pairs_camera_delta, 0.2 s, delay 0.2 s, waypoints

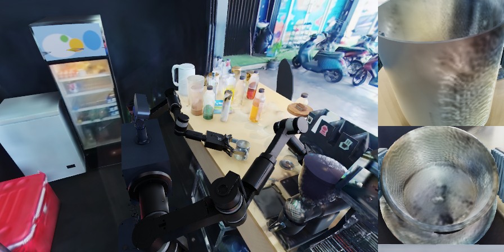R 597 245 832, 70 68 21, -31 56 -77, 65. L 285 117 1040, 96 25 7, -9 58 -81, 75. Base. Camera 753, 0 -81 -58

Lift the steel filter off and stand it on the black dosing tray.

R: position x=+0 y=+0 z=-1 rotation rx=+0.1 ry=+0.2 rz=+0.2 grip=+16 | L: position x=-1 y=+0 z=-1 rotation rx=-0.1 ry=+0.7 rz=+0.5 grip=+9 | base forward=+0 left=+0 turn_left=+0.0
